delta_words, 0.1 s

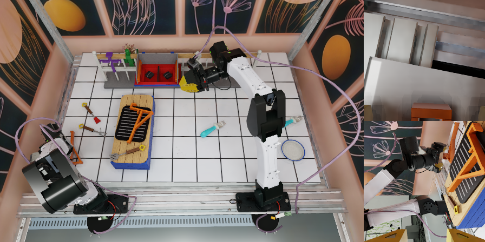R 3 714 544, -94 21 -27, 17 97 18, 28. L -500 925 296, -49 87 -10, -19 0 98, 70. Camera 945, 0 88 48, 100 0 0

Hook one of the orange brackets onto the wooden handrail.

R right 0 tipaway 0 open 1 L left 1 down 4 away 2 tipaway 1 cw 1 open 1
